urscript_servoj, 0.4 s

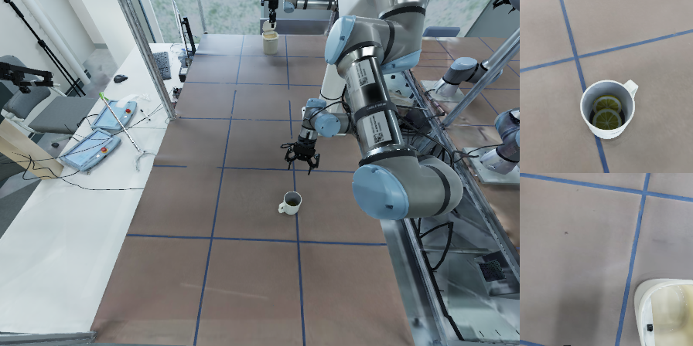R joints 91 -113 114 -87 137 -8, 341 -788 248, 5 5 -100, 17 -98 -4, 88. L joints -13 -62 -143 -87 -87 -153, 216 532 181, 12 41 -90, 96 -29 0, 88. Camera 378 1118 1024, 2 -56 -83, -100 -3 0
servoj([1.5820, -1.9693, 1.9962, -1.5250, 2.3929, -0.1328]) # right
rq_move(0) # right
servoj([-0.2331, -1.0771, -2.4966, -1.5255, -1.5236, -2.6685]) # left
rq_move(0) # left

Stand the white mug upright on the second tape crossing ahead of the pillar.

servoj([-0.1062, -1.3313, -2.4035, -1.0293, -1.3611, -2.8313]) # left
